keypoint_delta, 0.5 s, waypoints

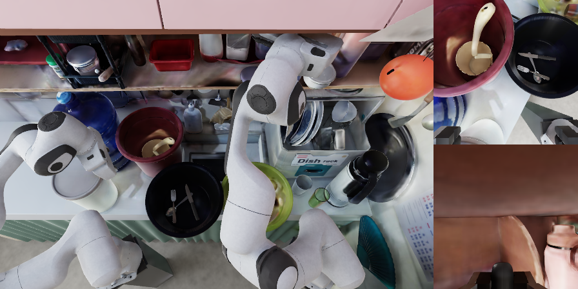R 232 397 594, 49 -6 87, 87 4 -49, 16. L -388 827 424, 18 98 10, 50 0 -87, 78. Camera 1233, 0 86 51, 100 0 0

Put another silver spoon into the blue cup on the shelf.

R516515522492515502485517509 L500500500502500496497500504
